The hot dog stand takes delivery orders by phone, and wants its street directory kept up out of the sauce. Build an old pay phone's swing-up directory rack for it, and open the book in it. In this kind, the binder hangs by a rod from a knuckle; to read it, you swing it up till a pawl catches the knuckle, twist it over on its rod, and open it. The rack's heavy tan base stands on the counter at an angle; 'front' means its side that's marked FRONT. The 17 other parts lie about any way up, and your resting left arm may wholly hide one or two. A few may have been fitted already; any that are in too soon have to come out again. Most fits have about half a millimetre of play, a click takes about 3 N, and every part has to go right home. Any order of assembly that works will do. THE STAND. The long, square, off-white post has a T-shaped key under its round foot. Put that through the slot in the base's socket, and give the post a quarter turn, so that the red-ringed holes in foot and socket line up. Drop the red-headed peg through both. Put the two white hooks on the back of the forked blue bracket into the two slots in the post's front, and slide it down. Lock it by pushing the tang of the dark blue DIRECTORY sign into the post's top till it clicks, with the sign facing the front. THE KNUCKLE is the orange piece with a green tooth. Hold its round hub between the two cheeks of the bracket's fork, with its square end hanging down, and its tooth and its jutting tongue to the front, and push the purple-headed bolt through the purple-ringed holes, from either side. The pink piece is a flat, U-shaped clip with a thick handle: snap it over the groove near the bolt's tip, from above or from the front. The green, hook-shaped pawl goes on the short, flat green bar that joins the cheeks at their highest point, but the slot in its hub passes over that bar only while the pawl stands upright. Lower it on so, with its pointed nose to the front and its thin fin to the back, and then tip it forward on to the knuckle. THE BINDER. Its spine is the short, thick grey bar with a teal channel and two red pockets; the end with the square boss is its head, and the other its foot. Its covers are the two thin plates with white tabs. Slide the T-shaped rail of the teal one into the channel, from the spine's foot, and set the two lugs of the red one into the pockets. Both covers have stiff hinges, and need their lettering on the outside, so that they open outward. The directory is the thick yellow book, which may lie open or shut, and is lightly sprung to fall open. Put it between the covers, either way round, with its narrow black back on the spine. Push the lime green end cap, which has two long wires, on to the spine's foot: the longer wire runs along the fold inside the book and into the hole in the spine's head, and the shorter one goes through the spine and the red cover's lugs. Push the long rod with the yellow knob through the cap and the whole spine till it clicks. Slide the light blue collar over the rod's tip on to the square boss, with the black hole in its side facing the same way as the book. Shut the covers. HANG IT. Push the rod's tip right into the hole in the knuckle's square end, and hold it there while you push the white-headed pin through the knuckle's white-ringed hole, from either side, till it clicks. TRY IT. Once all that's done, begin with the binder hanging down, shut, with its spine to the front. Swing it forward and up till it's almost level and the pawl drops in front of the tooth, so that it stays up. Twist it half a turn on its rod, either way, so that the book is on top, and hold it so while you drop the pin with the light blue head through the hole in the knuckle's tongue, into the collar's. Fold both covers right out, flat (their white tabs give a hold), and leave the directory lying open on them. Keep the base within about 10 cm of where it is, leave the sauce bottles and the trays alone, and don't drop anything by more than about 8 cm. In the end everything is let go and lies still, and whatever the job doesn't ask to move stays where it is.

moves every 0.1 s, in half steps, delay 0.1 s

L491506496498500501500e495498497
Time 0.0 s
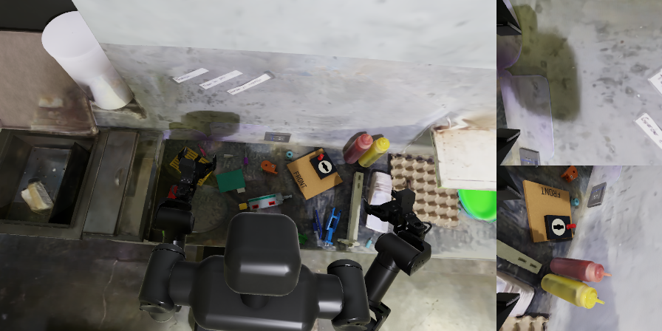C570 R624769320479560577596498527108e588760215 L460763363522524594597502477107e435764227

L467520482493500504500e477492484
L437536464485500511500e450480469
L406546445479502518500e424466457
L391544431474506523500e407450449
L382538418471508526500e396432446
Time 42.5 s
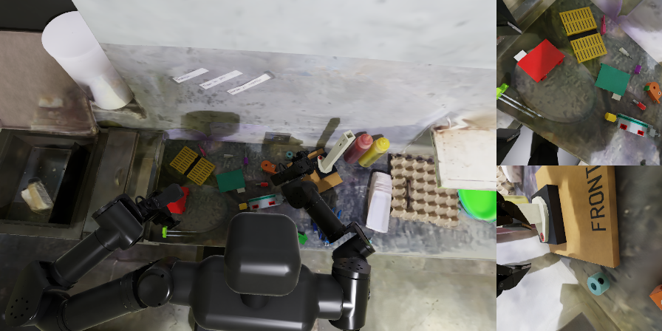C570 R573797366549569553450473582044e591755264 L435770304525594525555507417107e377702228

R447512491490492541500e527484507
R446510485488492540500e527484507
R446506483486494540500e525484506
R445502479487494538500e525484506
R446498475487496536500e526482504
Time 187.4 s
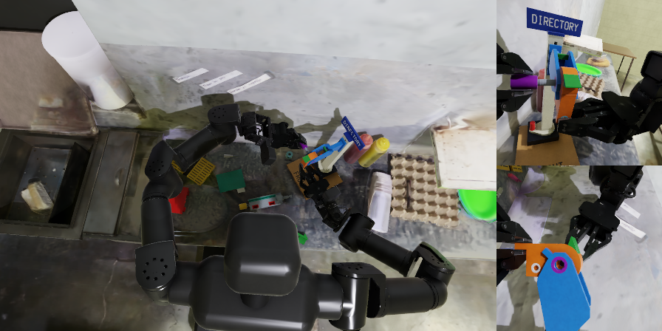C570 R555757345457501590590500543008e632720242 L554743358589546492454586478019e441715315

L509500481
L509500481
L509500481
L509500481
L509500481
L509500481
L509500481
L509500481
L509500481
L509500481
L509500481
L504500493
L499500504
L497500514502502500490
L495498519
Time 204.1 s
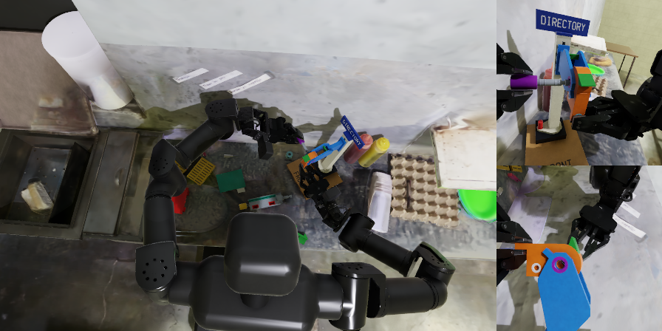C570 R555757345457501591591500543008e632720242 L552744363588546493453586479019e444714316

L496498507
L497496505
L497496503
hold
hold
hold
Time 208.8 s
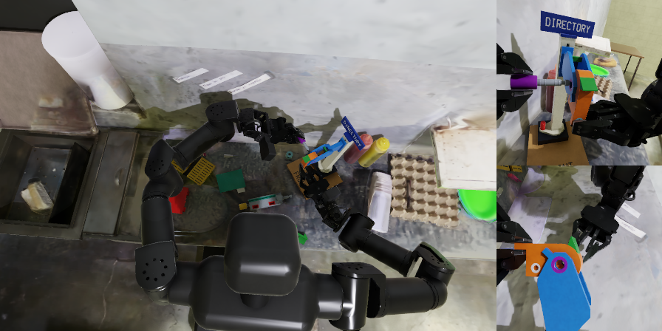C570 R555757345457501590590500543008e632721242 L553743364588547497454586478019e441714315

L498504491
L498504491
L498504491
L498504491
L498504491
L498504491
L498504491
L497504497
L494504501
L494504507
L496504509
L497502505
hold
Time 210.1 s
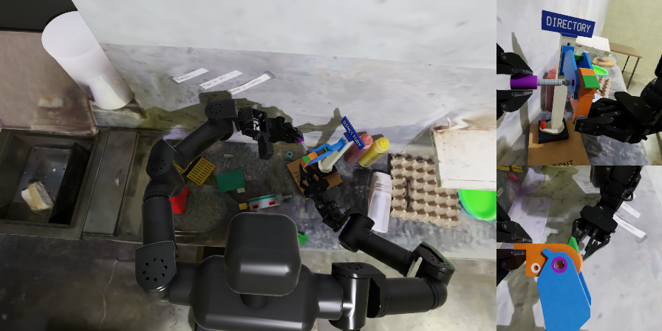C570 R555757345457501590590500543008e632720242 L552743364588547496454586478019e442714315

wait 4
R500500498498500500493 L499500498502502500490
R501500496494502499493 L499498498502504500490
hold
hold
hold
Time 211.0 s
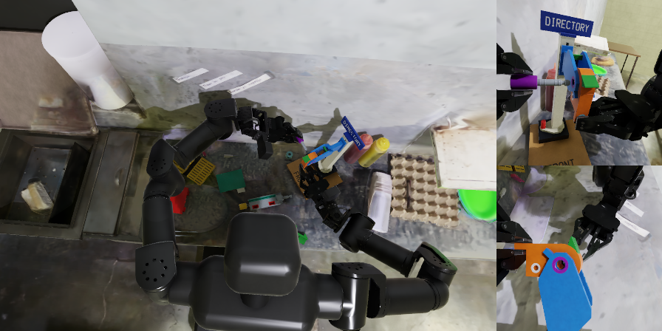C570 R555757344458504591591500542008e633719242 L551743364588547495453586479019e443714316

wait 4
R500498500 L503500497
L504500493
L504500491
L500502492
L501502488
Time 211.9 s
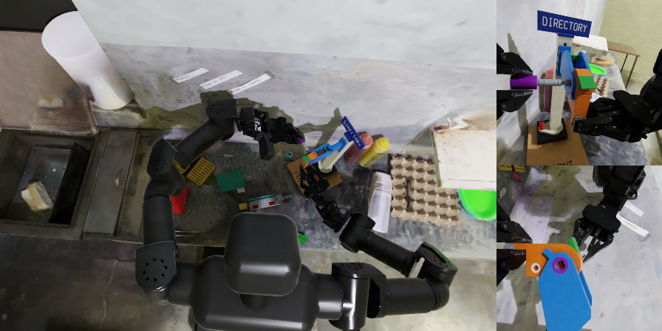C570 R555757344458504591591500542008e633719241 L553743363588547495453586480019e443714316

L500502490
L497502497
L497502497
L498502493
L497500495
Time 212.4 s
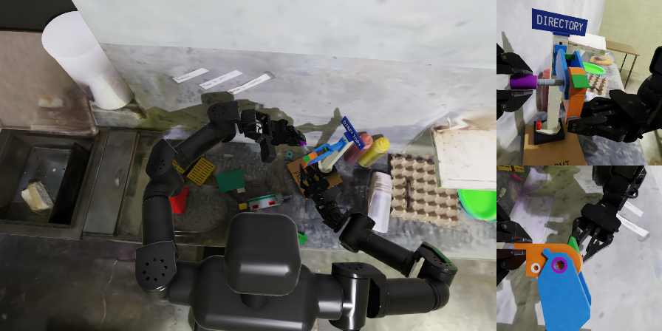C570 R555757344458504591591500542008e633719241 L554743361588547494453586480019e442714315

L494500501
L493500502
L493500502
L493500502
L493500502
L493500502
L495500503
L495500503
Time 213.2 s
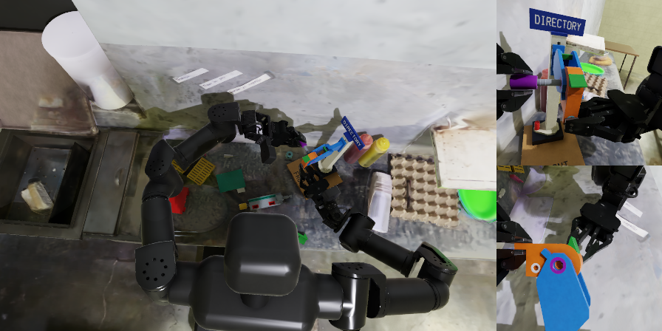C570 R555756344458504591591500542008e633719241 L554743360588547494453586480019e441715315

L497500503
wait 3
R502500500500500500514 L501502496
R502500500500500500507 L502502492
R502500500500500500505 L504502491
L506500491
L506500491
L507500489
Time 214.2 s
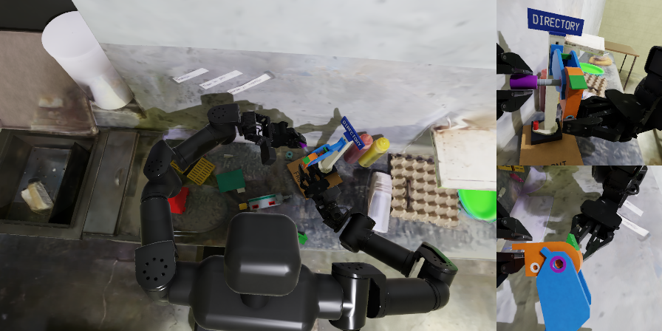C570 R555757345458504591591500542015e633719241 L554743359588547494453586480019e440715315

L507502489
L507502489
L506502491
L507500489
L507500487
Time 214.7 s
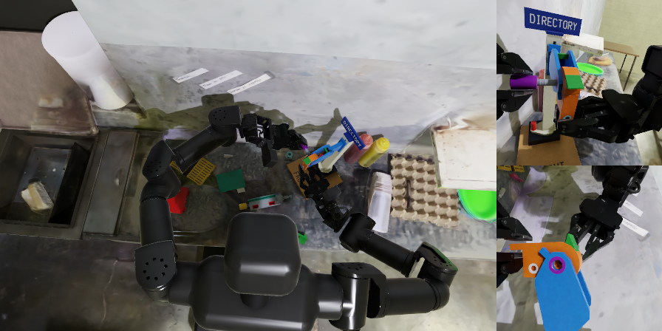C570 R555756344458504591591500542015e633719241 L555743357588547495453586479019e439716315

L508502485
L507502487
L507502487
L507502489
L507502489
